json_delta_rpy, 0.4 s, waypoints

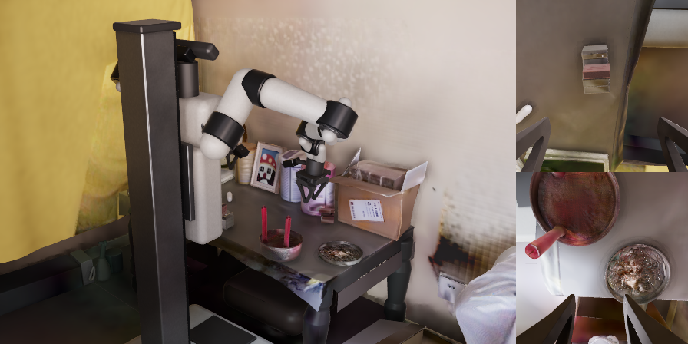R 324 -175 209, -1 12 -99, 100 -2 -2, 39. L 307 188 222, 1 2 -100, -100 -2 -1, 89. Camera -1063 -1122 905, 72 60 -34, 64 -77 0

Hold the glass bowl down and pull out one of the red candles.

{"right": {"position": {"x": 27.0, "y": 64.9, "z": -68.8}, "rotation": {"roll": 28.6, "pitch": 9.7, "yaw": 5.0}, "grip": 0.36}, "left": {"position": {"x": -32.6, "y": -146.6, "z": -16.2}, "rotation": {"roll": -0.1, "pitch": -0.3, "yaw": -0.8}, "grip": 0.48}}
